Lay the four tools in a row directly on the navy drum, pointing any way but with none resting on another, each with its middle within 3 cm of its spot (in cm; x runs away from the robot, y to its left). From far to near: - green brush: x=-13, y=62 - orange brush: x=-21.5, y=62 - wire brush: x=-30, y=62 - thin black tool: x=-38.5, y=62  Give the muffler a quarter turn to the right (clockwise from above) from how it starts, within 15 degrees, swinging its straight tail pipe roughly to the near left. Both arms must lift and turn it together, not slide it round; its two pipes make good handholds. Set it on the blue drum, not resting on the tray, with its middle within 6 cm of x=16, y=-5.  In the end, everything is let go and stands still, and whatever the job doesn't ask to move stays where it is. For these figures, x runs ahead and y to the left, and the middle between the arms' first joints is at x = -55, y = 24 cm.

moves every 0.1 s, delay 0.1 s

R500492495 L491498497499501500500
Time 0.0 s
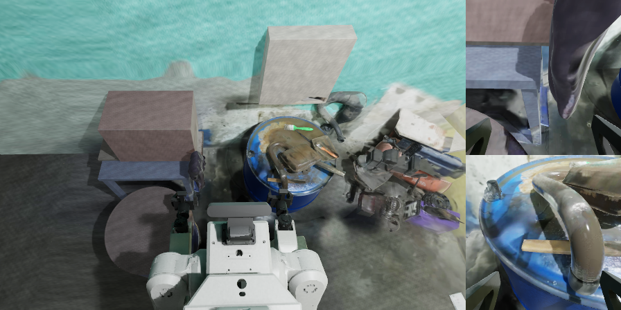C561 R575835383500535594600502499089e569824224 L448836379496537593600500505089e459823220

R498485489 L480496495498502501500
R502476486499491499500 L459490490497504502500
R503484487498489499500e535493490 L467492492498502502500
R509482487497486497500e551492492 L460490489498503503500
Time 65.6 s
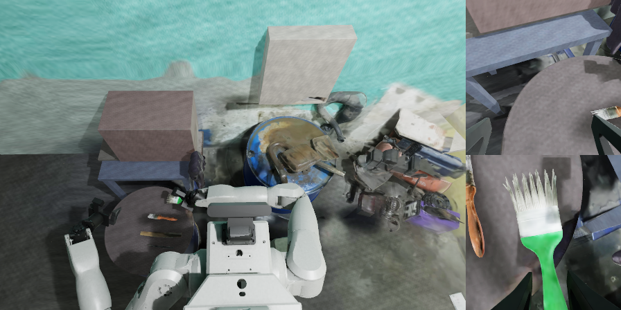C561 R441844368454587520535497593031e574791352 L364814351527557578595500468089e400799214

R406545506502494498490e400492502
R427542504502496499490e420497497
R447537502502497499490e441501493
R466523500501498500528e463501494
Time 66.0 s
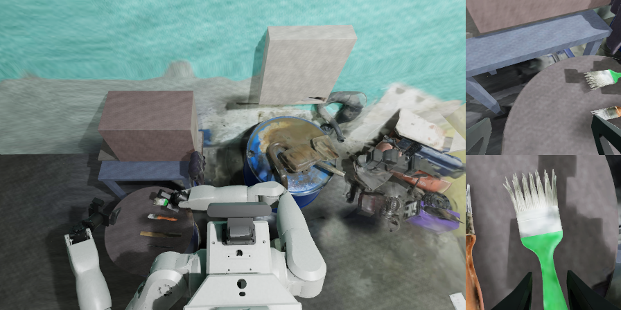C561 R422857369455587519532495595031e556790353 L364814351527557578595500468089e400799214

R484507499500499501528
R500503499500500499526
R503503501500500499507
R502501502
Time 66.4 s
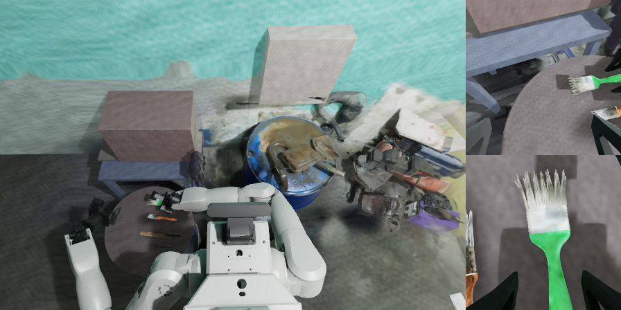C561 R417858369453586520531494595057e548790352 L364814351527557578595500468089e400799214

R502501501
R502502500
R502502500
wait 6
R502491499 L509499502501502502500
R504482498 L518500505501503503500
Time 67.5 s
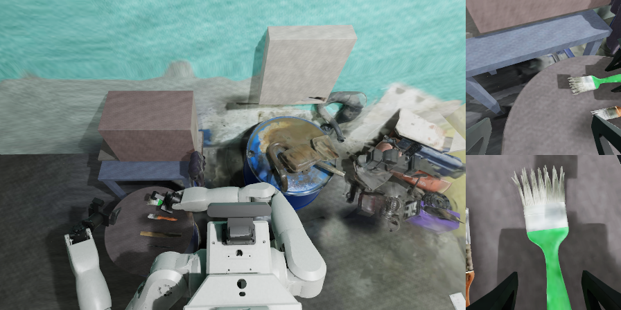C561 R418858369454587520531495595057e550790352 L364814351526557578595500468089e400799214

R518470498499501501500 L537500508501506506500
R528461499499502503500 L554500511501509508500e511510501
R549462503498504504500 L565499512502512511500e511510501
R564470505498505505500 L567498513503513511500
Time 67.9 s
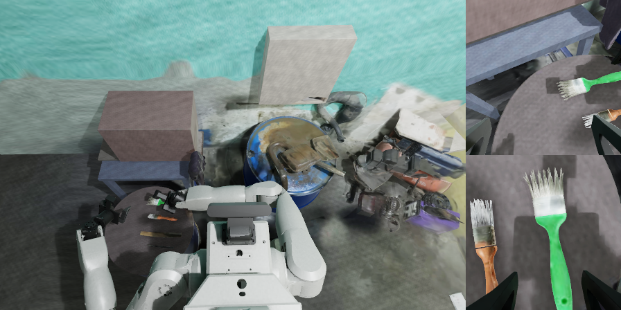C561 R426845366451585518532498595057e561789354 L381815355527560575590511459089e401800214

R574475505497506504500e580484506 L570497513503515512500
R581474506497506504500e586477504 L569497513503516514500
R587473506497505504512e590472500 L568496513503518516480e485496513
R592471510497506504512e595469493 L569497512503519516480e481496519
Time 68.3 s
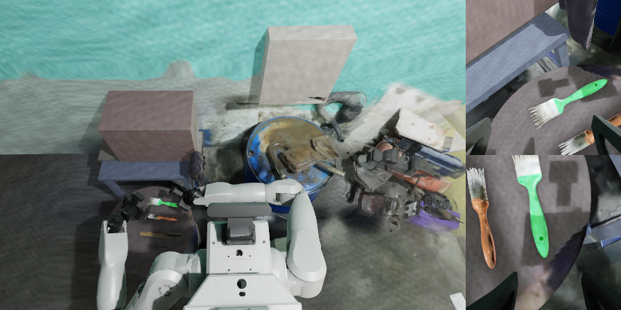C561 R447839367450585516536503593061e583786355 L409816360531563571576528441081e400800216

R599472511497506503508e599466486 L568496513504519517489
R605474511496506502500e603463479 L569494514504521518500
R611474512496506502500e606459471 L562493514504520518500
R589478510497505501500e584464476 L540493511503514513500
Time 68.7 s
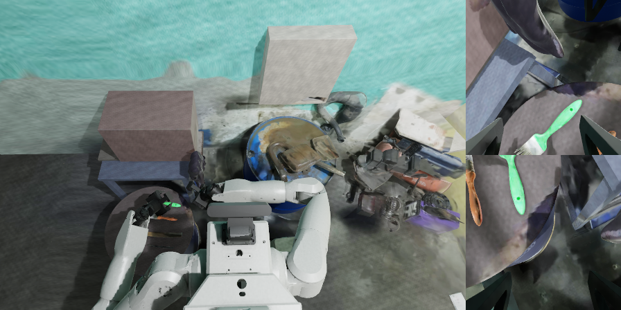C561 R469834370449584516540507591068e604778353 L435817365535569564551543426068e390797226

R595478512497505501500e587460469 L545493512504515514500
R600477515497505501500e588458461 L554494515504517518500
R606477518497505501500e589456453 L572497516503523520500e470489590
R611476520497505501500e588455445 L578491522505525524500e480495609
